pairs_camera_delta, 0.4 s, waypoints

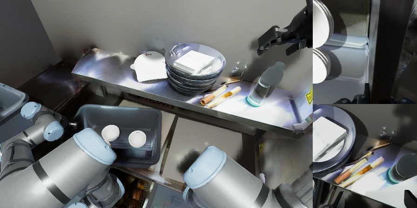R 362 -160 494, 0 24 97, 100 1 0, 87. L -492 149 952, 13 40 91, -99 8 11, 10. Camera 974, 2 -69 -72

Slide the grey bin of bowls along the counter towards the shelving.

R: grip=+1 | L: position x=-3 y=-8 z=-20 rotation rx=+0.1 ry=+0.0 rz=-0.2 grip=+47
